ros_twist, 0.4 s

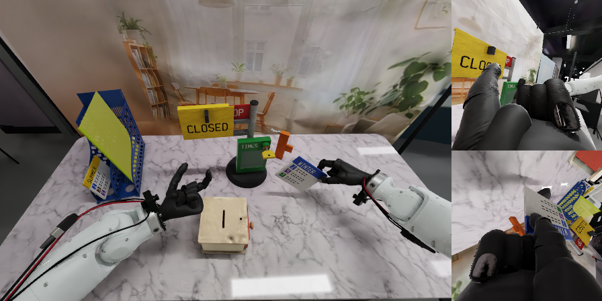R 497 -338 134, 10 96 -27, -99 13 10, 6, tips 26 -130 190, 22 -147 189, -3 -121 122, 12 -123 89, 27 -118 103. L 417 65 276, 83 -27 49, -15 -95 -27, 52, tips -27 103 221, -27 164 204, -22 118 121, -8 119 114, 8 117 107. Camera 90 -12 704, 68 0 -73, 0 -100 0

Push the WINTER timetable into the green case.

right_twist: {linear: {x: 0.096, y: 0.009, z: 0.020}, angular: {x: -0.49, y: -0.06, z: 0.21}}
right_gripper: {position: 0.000}
right_thumb: {thumb_x: 0.000, thumb_y: 0.000, thumb_z: 0.000}
right_index: {index_x: 0.000, index_y: 0.000, index_z: 0.000}
right_middle: {middle_x: 0.000, middle_y: 0.000, middle_z: 0.000}
right_ring: {ring_x: 0.000, ring_y: 0.000, ring_z: 0.000}
right_little: {little_x: 0.000, little_y: 0.000, little_z: 0.000}
left_twist: {linear: {x: 0.096, y: -0.066, z: 0.011}, angular: {x: -0.10, y: 0.53, z: -0.02}}
left_gripper: {position: 0.056}
left_thumb: {thumb_x: 0.000, thumb_y: 0.000, thumb_z: 0.000}
left_index: {index_x: 0.000, index_y: 0.000, index_z: 0.000}
left_middle: {middle_x: 0.000, middle_y: 0.000, middle_z: 0.000}
left_ring: {ring_x: 0.000, ring_y: 0.000, ring_z: 0.000}
left_little: {little_x: 0.000, little_y: 0.000, little_z: 0.000}
